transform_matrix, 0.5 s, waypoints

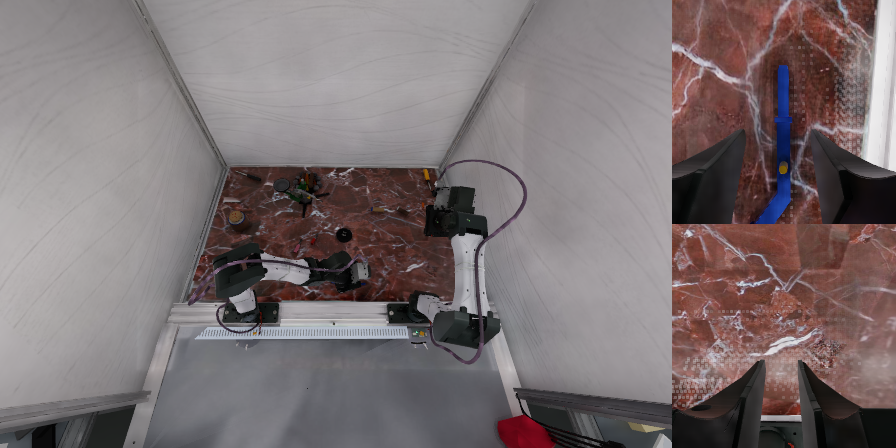R 239 -335 229, 57 1 -82, 1 -100 0, 23. L 113 -76 35, 8 -74 -67, -100 -8 -2, 44. Camera -178 4 964, 51 -1 -86, 0 -100 1
right matrix: 0.820 0.015 0.573 0.239 0.012 -1.000 0.008 -0.335 0.573 0.001 -0.820 0.229; gripper: 0.023
left matrix: 0.039 -0.996 0.076 0.113 -0.672 -0.083 -0.735 -0.076 0.739 -0.023 -0.673 0.035; gripper: 0.044

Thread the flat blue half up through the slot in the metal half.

left matrix: 0.046 -0.996 0.073 0.111 -0.690 -0.085 -0.718 -0.067 0.722 -0.017 -0.692 0.018
